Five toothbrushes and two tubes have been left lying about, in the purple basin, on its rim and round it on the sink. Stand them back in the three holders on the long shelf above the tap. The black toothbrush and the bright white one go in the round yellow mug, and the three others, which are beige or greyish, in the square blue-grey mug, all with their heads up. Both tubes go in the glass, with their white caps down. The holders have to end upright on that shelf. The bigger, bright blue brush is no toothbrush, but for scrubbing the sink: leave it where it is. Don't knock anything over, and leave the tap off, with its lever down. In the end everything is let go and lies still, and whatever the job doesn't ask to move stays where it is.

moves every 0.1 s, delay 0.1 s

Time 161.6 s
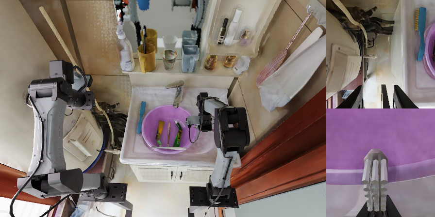C555 R547717364512599498513501599011 L419638353500587549600501497032

R513471501501500499490
R511456509506501501491
R508443516512502502491
R500429521518505504491
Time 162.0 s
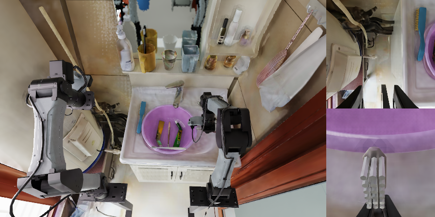C555 R551712361511599492514507599011 L419638353500587549600501497032

R494423520520507505491
R487420519522510508491
R483419519523513510491
R479418517524514512491
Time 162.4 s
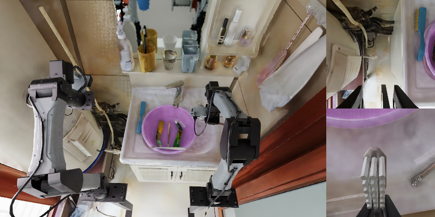C555 R551691365508599507520492598011 L419638353500587549600501497032

R477418516524515512491
R475417514524515513491
R473417513524515514491
R472417512523515515491
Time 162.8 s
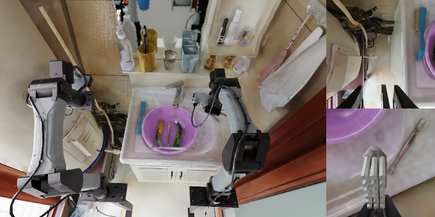C555 R547669369502596527535474590011 L419638353500587549600501497032

R472417510523515516491
R472417509523515516491
R473417506523515516491
R475418505523515517491
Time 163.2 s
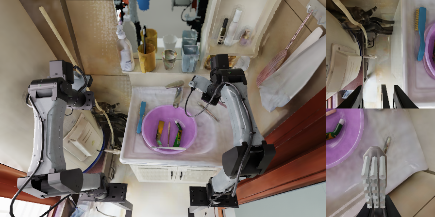C555 R540646374496589546550462578011 L419638353500587549600501497032

R477419504523515517491
R479423503522515517491
R480427503521515517491
R483434505520515517491
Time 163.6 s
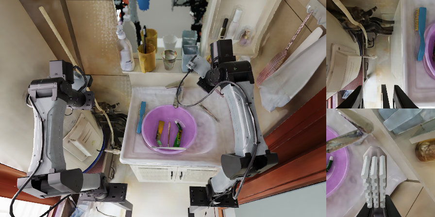C555 R534625377491576564563454563011 L419638353500587549600501497032

R485440507518515517491
R486443508518514518491
R487443508519514518491
R489444508520514518491
